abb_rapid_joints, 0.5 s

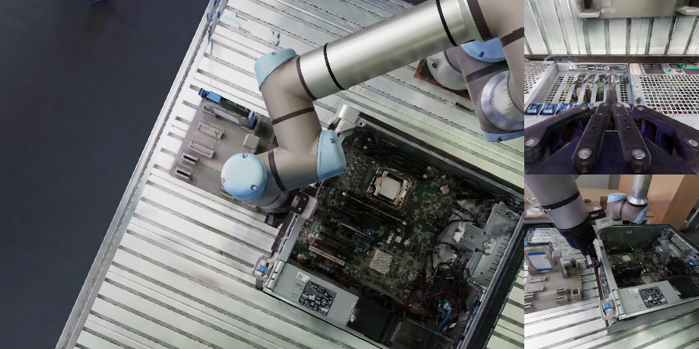R joints 42 -79 105 -102 -77 43, 453 -216 146, 1 34 -94, -100 3 0, 0. Camera 481 -278 1494, -4 -2 -100, -40 92 0
MoveAbsJ [41.7,-78.7,105.3,-102.4,-77.0,42.6], vmax, fine, tool0;
g_MoveTo 0.0;

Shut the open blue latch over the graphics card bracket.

MoveAbsJ [42.3,-79.0,106.0,-102.9,-76.9,43.1], vmax, fine, tool0;
g_MoveTo 0.2;
